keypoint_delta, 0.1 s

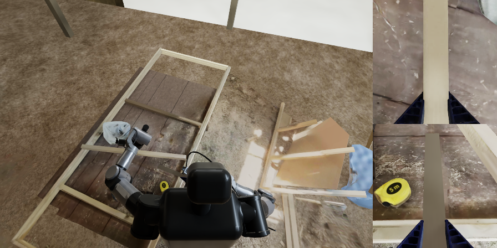R -43 1250 395, -75 59 31, 39 0 92, 28. L -397 1237 562, -46 88 6, 10 -2 100, 27. Camera 1366, -1 84 54, 100 1 0

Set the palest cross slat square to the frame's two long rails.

R500500500511500526489500474 L485534488498500466504498520
